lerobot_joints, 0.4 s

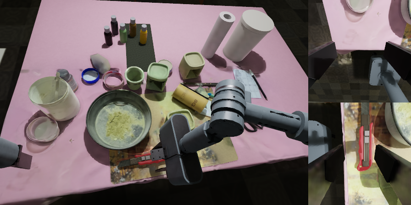R joints 18 96 4 -57 70 70 -31, 449 54 79, -2 23 -97, 100 5 0, 56. L joints -156 -88 103 -113 -6 131 -17, 459 421 194, 1 3 -100, 2 -100 -3, 87. Camera 381 139 615, 44 -15 -88, -12 -99 11
{"right_j1.pos": 18.2, "right_j2.pos": 95.7, "right_j3.pos": 4.4, "right_j4.pos": -57.1, "right_j5.pos": 69.6, "right_j6.pos": 69.8, "right_j7.pos": -30.8, "right_grip.pos": 64, "left_j1.pos": -156.0, "left_j2.pos": -87.8, "left_j3.pos": 102.7, "left_j4.pos": -112.6, "left_j5.pos": -6.2, "left_j6.pos": 131.1, "left_j7.pos": -16.5, "left_grip.pos": 99}

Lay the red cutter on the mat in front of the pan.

{"done": true}
